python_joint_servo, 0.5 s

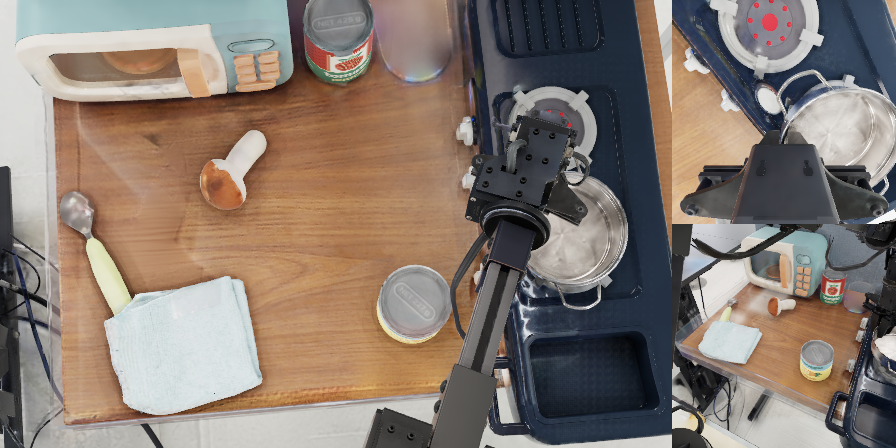R joints -23 27 -6 -7 69 10, 347 -171 93, -5 -9 -99, -53 -84 11, 8. Camera 151 2 992, 20 -1 -98, -6 -100 0
arm.servo_j([-0.406, 0.463, -0.103, -0.127, 1.199, 0.174])
arm.gripper.move(0.008)

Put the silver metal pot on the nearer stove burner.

arm.servo_j([-0.432, 0.500, -0.095, -0.129, 1.158, 0.204])
arm.gripper.move(0.000)
